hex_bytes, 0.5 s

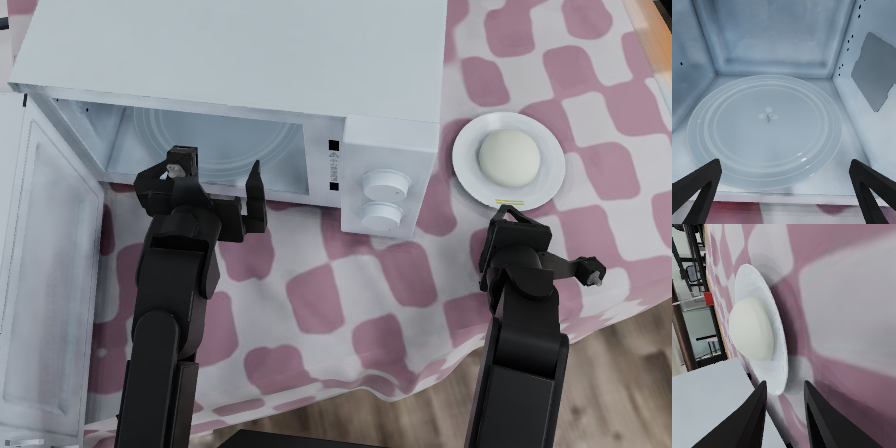R 224 760 324, 9 52 85, -8 85 -52, 28. L -147 677 360, 11 33 94, 99 -3 -11, 99. Camera 795, 0 92 39, 100 0 0

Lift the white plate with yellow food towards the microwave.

8077F27FC8027F77D6B8E800800800800800800025
